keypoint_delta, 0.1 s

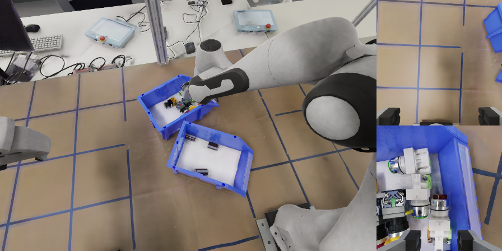R 65 694 479, -3 100 2, 90 2 44, 35. L -393 412 94, 2 100 1, 97 -2 24, 78. Camera 799, 0 91 41, 100 0 0

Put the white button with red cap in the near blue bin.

R499507502500500500500500500
